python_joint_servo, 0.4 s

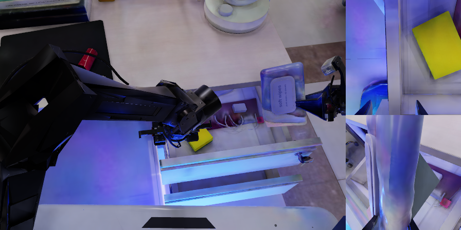R joints -25 106 58 -41 -59 -62, 327 -290 54, 32 77 -55, 70 -58 -41, 23. L joints -53 121 72 -32 -18 -59, 277 19 -32, 30 6 -95, 15 -99 -2, 38. Camera -35 18 616, 50 1 -87, 1 -100 0
right.servo_j([-0.436, 1.858, 1.010, -0.719, -1.022, -1.081])
right.gripper.move(0.023)
left.servo_j([-0.924, 2.105, 1.259, -0.567, -0.311, -1.025])
left.gripper.move(0.038)

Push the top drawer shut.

right.gripper.move(0.000)
left.servo_j([-1.052, 2.009, 1.249, -0.713, -0.306, -1.153])
